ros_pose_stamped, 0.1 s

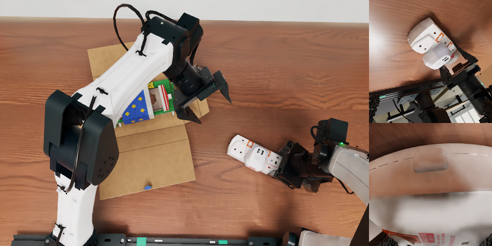R 225 -253 20, 20 35 -92, -88 47 -1, 66. L 327 -59 169, -29 -60 -74, 41 -78 47, 92. Camera 43 1 750, 39 1 -92, 2 -100 -1
right_pose: {position: {x: 0.2252, y: -0.2530, z: 0.0201}, orientation: {x: -0.506, y: 0.838, z: 0.100, w: 0.177}}
right_gripper: {position: 0.0665}
left_pose: {position: {x: 0.3270, y: -0.0591, z: 0.1695}, orientation: {x: 0.921, y: 0.155, z: -0.206, w: 0.292}}
left_gripper: {position: 0.0921}

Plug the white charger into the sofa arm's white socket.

right_pose: {position: {x: 0.2302, y: -0.2511, z: 0.0179}, orientation: {x: -0.446, y: 0.868, z: 0.103, w: 0.192}}
right_gripper: {position: 0.0254}
left_pose: {position: {x: 0.3175, y: -0.0920, z: 0.1451}, orientation: {x: 0.899, y: 0.278, z: -0.247, w: 0.231}}
left_gripper: {position: 0.0924}
